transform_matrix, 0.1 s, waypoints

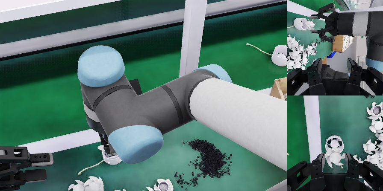R 413 -4 91, 3 3 -100, -100 0 -3, 41. L 321 128 228, 0 -93 -37, 0 -37 93, 53. Camera -10 26 925, 52 -14 -84, -26 -97 0
right matrix: -0.003 -1.000 0.030 0.413 -1.000 0.004 0.027 -0.004 -0.027 -0.030 -0.999 0.091; gripper: 0.041
left matrix: 1.000 0.003 0.005 0.321 0.006 -0.365 -0.931 0.128 -0.001 0.931 -0.365 0.228; gripper: 0.053

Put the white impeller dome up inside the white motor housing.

right matrix: -0.004 -1.000 0.028 0.415 -1.000 0.004 0.004 -0.011 -0.005 -0.028 -1.000 0.070; gripper: 0.001
left matrix: 1.000 0.007 0.004 0.321 0.006 -0.365 -0.931 0.128 -0.005 0.931 -0.365 0.228; gripper: 0.052
